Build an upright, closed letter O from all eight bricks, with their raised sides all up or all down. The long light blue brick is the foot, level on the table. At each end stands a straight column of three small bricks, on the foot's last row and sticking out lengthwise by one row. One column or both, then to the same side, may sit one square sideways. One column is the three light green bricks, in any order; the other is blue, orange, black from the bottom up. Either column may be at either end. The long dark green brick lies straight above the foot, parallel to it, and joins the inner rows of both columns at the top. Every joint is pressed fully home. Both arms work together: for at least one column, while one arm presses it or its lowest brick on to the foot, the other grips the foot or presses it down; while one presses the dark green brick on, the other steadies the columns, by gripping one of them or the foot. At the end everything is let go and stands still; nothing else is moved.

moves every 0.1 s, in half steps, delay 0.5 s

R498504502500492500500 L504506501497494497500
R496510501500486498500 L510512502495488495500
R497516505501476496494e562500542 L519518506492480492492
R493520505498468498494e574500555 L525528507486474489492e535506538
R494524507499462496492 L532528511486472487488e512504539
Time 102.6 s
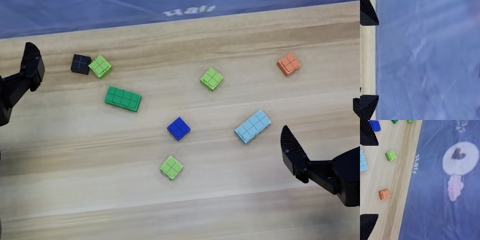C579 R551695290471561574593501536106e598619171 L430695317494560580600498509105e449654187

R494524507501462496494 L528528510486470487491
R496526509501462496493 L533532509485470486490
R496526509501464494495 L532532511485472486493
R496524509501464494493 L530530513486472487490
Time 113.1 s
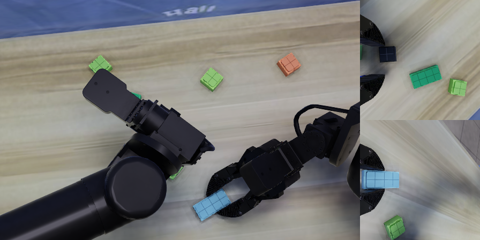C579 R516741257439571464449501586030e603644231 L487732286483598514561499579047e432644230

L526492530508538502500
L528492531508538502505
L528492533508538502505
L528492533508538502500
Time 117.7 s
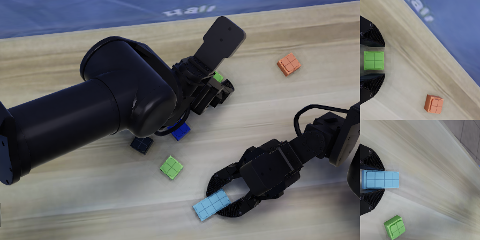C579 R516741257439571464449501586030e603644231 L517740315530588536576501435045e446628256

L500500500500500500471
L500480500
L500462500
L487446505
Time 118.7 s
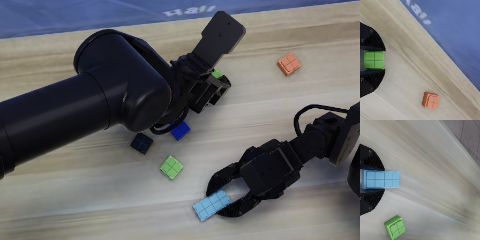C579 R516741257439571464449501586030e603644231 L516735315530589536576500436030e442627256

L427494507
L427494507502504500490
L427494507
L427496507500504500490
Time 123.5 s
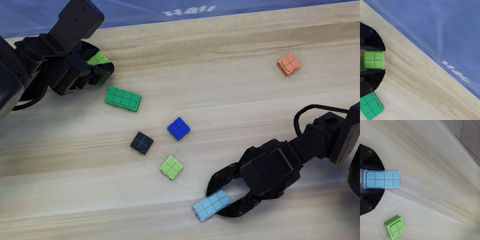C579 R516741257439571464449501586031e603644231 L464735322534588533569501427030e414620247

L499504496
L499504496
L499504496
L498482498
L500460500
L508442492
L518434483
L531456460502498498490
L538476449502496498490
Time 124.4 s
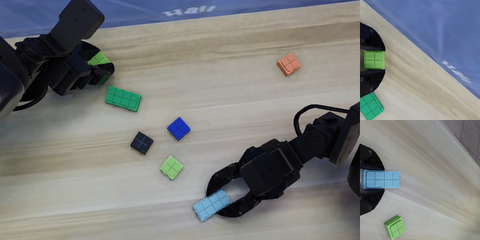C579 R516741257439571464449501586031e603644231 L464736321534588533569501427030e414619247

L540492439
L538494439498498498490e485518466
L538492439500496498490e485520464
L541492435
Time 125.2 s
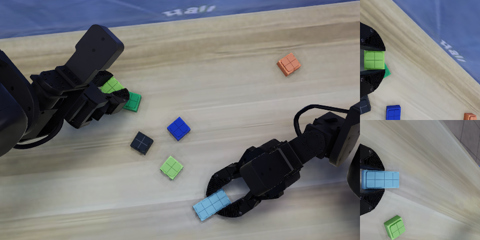C579 R516741257439571464449501586031e603644231 L473726305532589534571502430030e405617240

L525494458
L523494460500498498490
L528494449
L542494431498496498490
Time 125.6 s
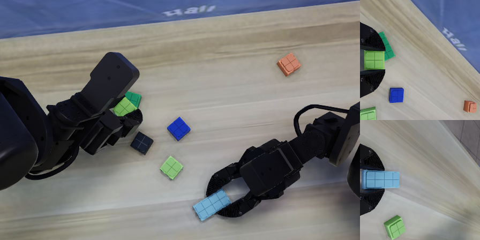C579 R516741257439571464449501586031e603644231 L479725296531588535572502431030e403619236

L525496458e503520476
L523496462e503520476
L522492466
L527494459498498498490
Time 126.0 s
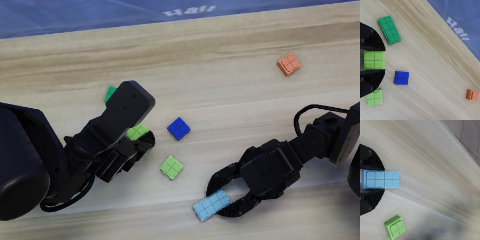C579 R516741257439571464449501586031e603644231 L484724286530588536574503432030e403622232

L519496471
L515502477
L514506483
L511508486
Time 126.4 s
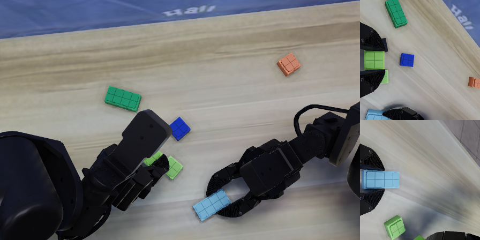C579 R516741257439571464449501586031e603644231 L489724276530588536575502434030e403625228

L508504493
L502506500
L501510504
L499512504
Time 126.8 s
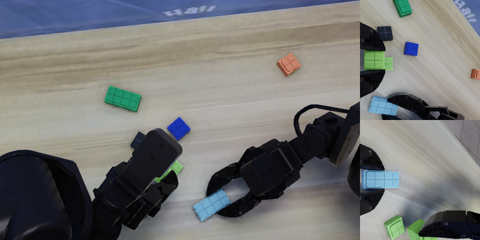C579 R516741257439571464449501586031e603644231 L493725270530588536576501434030e404627226

L499512504
L499510504
L502504502
hold
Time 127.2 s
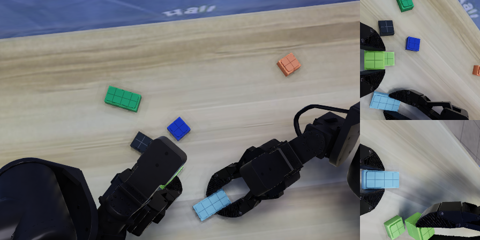C579 R516741257439571464449501586031e603644231 L494726268530588536575501434030e405629225

L501498504
L499498504
L499498504
hold
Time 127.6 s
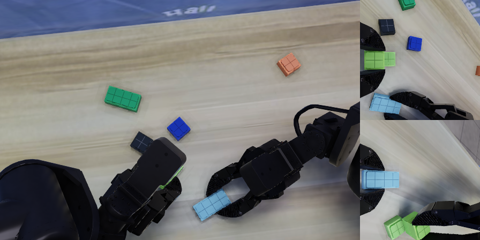C579 R516741257439571464449501586031e603644231 L494729268530588536575501434030e406629225

hold
L504500509
L507500514
L510500519500498500490
L512502521
L507500516
L504500511
L504502511500498500490
L504502511
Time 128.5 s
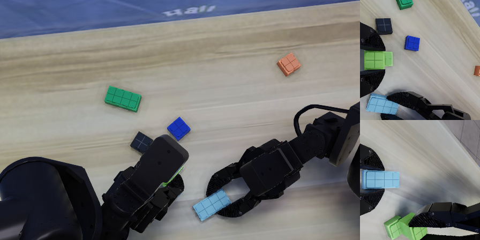C579 R516741257439571464449501586031e603644231 L495729269531588536575501434030e406630226

L503504507
L502504502
hold
L502504500
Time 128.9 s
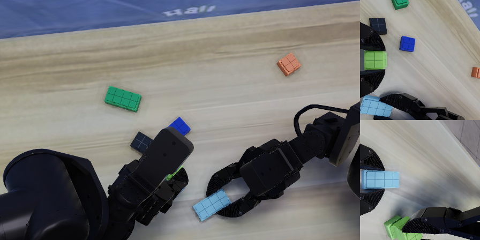C579 R516741257439571464449501586031e603644231 L497729272530588536576500435030e408631227

L502504500
L500506500
L498506498
L498508498
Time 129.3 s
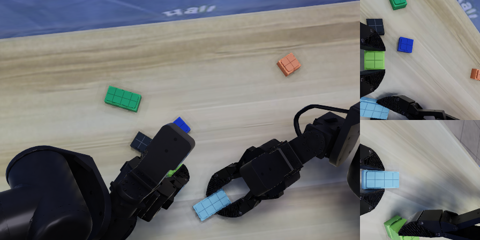C579 R516741257439571464449501586031e603644231 L497730273530588536576501436030e409631228

L498512498
L498510498
L499506496
L497504495
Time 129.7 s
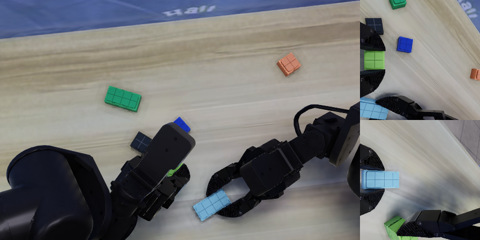C579 R516741257439571464449501586031e603644231 L497730274530588537576500436030e410631228

L497504495
L497504495
L497504495
L499504496
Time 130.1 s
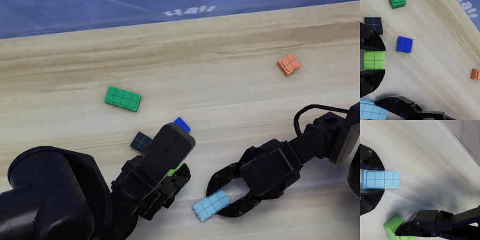C579 R516741257439571464449501586031e603644231 L497731274530588537577500436030e410632228

L499504496
L498482498
L500460502
L509442496502504498490
L517438487502510498490
L527458459500520498490
L534474448502526498490
L528488447500524500490
L527490451500522500490
L527490459502522500490e507508497
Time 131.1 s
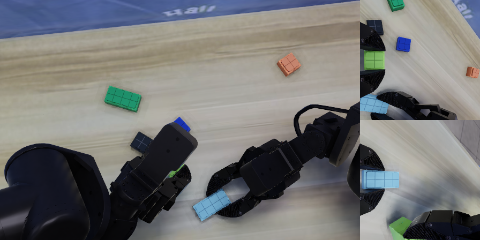C579 R516741257439571464449501586031e603644231 L498724272531588536575500434030e408630228

L527492459500520498490e507510495
L523492470500514498490
L515500477500510500490
L514506483500508500490
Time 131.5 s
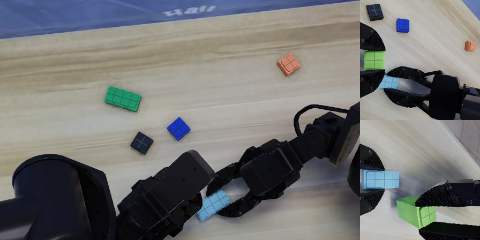C579 R516741257439571464449501586031e603644231 L503720262536588530564500423030e407629229

L509510486500506500490
L504506493
L503508497
L502510502
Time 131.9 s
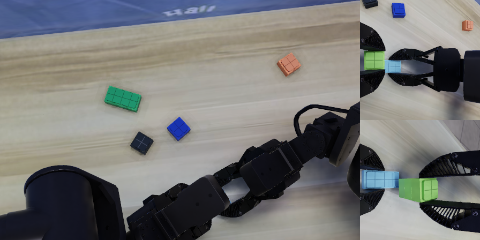C579 R516741257439571464449501586031e603644231 L507720255539588527555501417030e408630229

L502514500
L502514500
L502510500
L502504500
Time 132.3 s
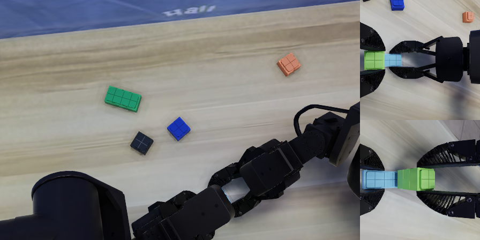C579 R516741257439571464449501586031e603644231 L509721252540588525552500414030e409631229

hold
hold
L503498503
L503498503
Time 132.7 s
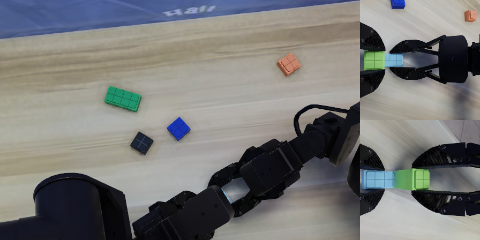C579 R516741257439571464449501586031e603644231 L509724252540588525551501414030e410631229

hold
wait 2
L498500502
L496500501
L496502499
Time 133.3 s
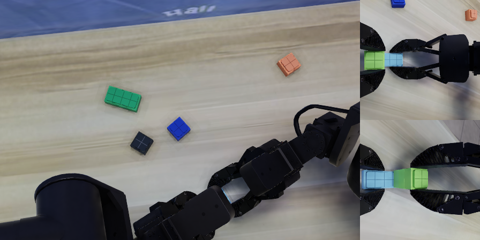C579 R516741257439571464449501586031e603644231 L509724252540588525551500414030e410632229

L496504499
L497504497
L497506497
L497506497
L497506497
L498504498
L498506498
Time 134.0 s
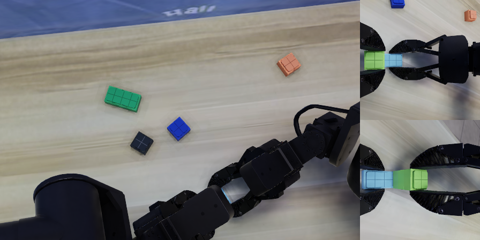C579 R516741257439571464449501586031e603644231 L509725252541588525551501414030e410631229

L498506498
L498506498
L498506498
L498508498
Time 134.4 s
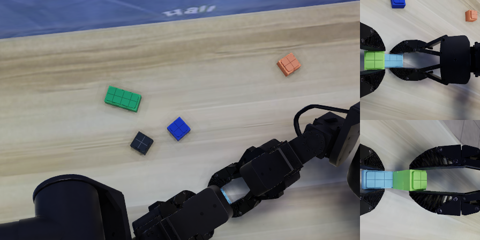C579 R516741257439571464449501586031e603644231 L509725252541588525551501414030e410632229

L498508498
L498508500
L498506500
L497506497
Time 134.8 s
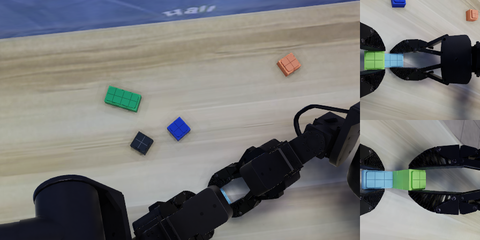C579 R516741257439571464449501586031e603644231 L509726252541588525551500414030e410632229

L497506497
L497506497
L497506497
L497506497
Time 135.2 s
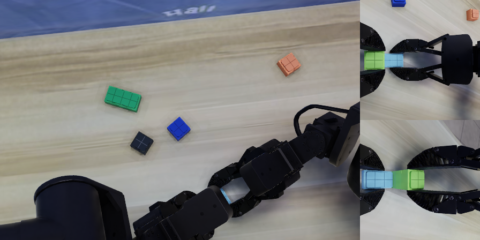C579 R516741257440571464449501586031e603644231 L509727252541588525551500414030e411632229

L497506497
L497504497
R500500500500500500519 L498502500
R498500500498500500519 L500500502
R498500500498500500517
R500500500500500500507
R515486505
R526472514
R531462525
R529456529
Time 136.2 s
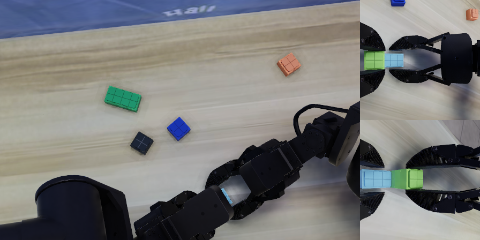C579 R516741257439571464449501586044e603644231 L509727252541588525551500414030e411632229

R494466536508492493500
R461480539513482488500
R432480540514480491500
R429484542512482490500
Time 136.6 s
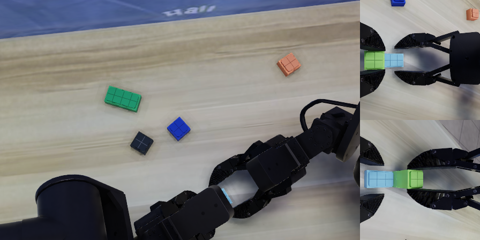C579 R519737259439571463449501586048e605643232 L509727252541588525551500414030e411632229

R430486540513482488500
R456490525508488493500
R456492523508488493506
R450496530510484490506
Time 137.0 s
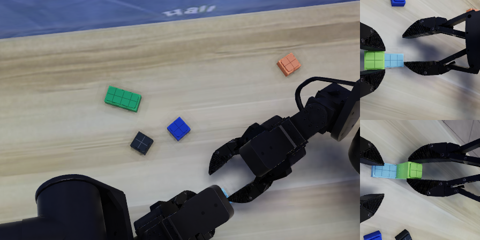C579 R517732265447576463443500582048e605643235 L509727252541588525551500414030e411632229

R428486538512482490505
R460492526508490493500
R458492526508488493500
R455498529508486490500
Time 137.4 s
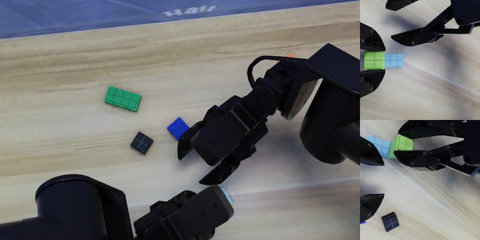C579 R506730272456582463434498575048e595646243 L509727252541588525551500414030e411632229

R440490530510484492500
R462494522508488492500
R471502518508490493500
R476508517508490493500
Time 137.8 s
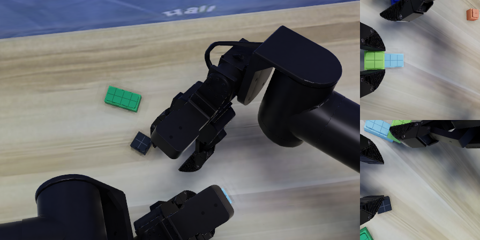C579 R496728277464586465428497569053e585648249 L509727252541588525551500414030e411632229

R477508513506490493500
R481506510505492495500e477486530
R489504506503494497500e488486526
R499508506503496495500
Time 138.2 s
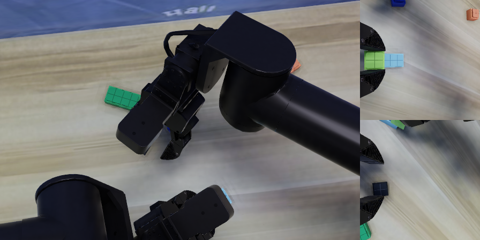C579 R488728282473591467421499561053e574648256 L509727252541588525551500414030e411632229

R499514504503498497500
R496514501503496497500
R498514502503494497500
R496510501
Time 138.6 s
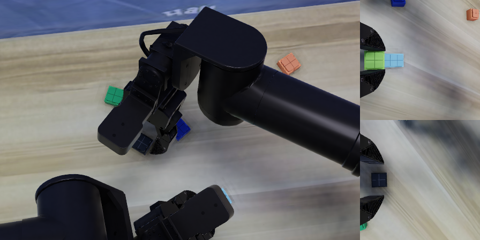C579 R483729284479593470417499556053e568646261 L509727252541588525551500414030e411632229

R500504502e501492513
Re504494511
R503500505
hold
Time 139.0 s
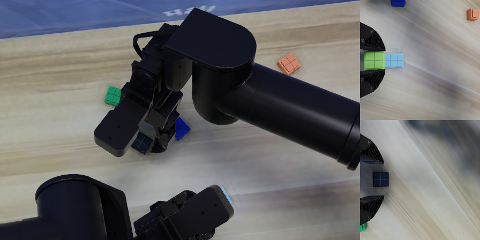C579 R483732285482594471416500554053e566645263 L509727252541588525551500414030e411632229

hold
hold
hold
R501514496500502500495
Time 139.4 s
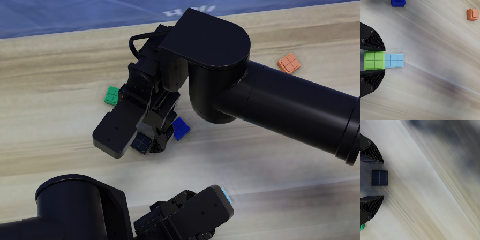C579 R482733285483594471415500553053e565644264 L509727252541588525551500414030e411632229

R500528492502502500495
R501536488500500498492
R501536486500500498494
R501528494
R501522496e494494511
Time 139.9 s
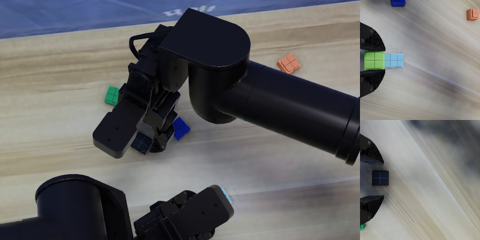C579 R482733285483594472415500553053e565644264 L509727252541588525551500414030e411632229

R501514496e495492513
R503506503
R503504503500500500460
R502502502500500500460
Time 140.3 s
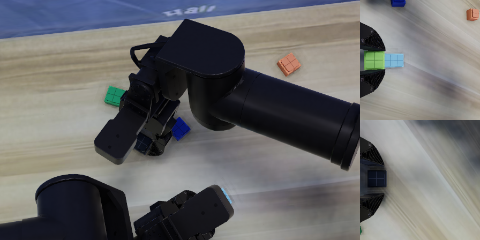C579 R483739284483595473416500554046e563644263 L509727252541588525551500414030e411632229

R502500500500500500465
R500500500500500500471
R500502500500500500470
R500502500500500500471
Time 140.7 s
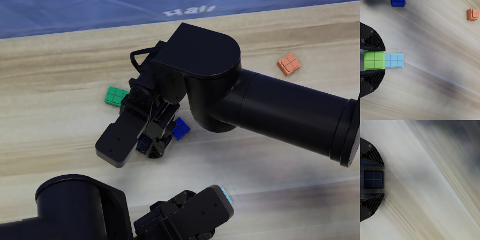C579 R482742283483595473416500554045e562644264 L509727252541588525551500414030e411632229

R500480500 L500500500500500500519
R500460500 L500500500500500500519
R514448509500502502490 L500498500500500500517
R529446517500504502490 L502496500500500498507
R549468529500508500490 L497484495
R556486533500510500490 L492472492
